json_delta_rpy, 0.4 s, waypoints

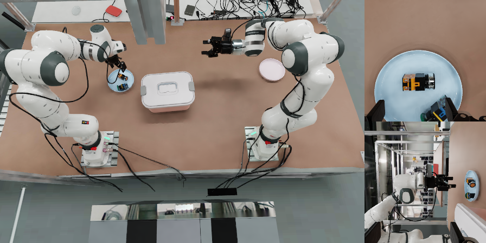R 476 -142 301, 2 100 0, -1 0 -100, 89. L 471 402 121, 0 0 -100, -44 -90 0, 80. Camera -319 6 1259, 33 -1 -94, -4 -100 0

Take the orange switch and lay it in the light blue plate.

{"right": {"position": {"x": -0.1, "y": -0.1, "z": 0.4}, "rotation": {"roll": -0.3, "pitch": 0.1, "yaw": 0.0}, "grip": 1.00}, "left": {"position": {"x": 1.0, "y": -0.8, "z": -2.2}, "rotation": {"roll": 0.0, "pitch": 0.1, "yaw": 0.2}}}
